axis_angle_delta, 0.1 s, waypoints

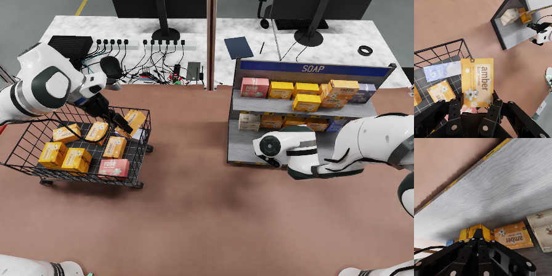R 569 -325 102, 54 -38 -75, 59 81 1, 0. L 471 314 314, -5 -43 -90, -49 -77 40, 58. Camera -6 10 1011, 54 1 -84, 2 -100 0

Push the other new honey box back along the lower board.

right position: 2.8 0.4 -1.4; rotation: -0.53 -0.50 0.68 3.1; gripper: 0.0
left rotation: -0.52 0.58 0.62 0.4; gripper: 1.8
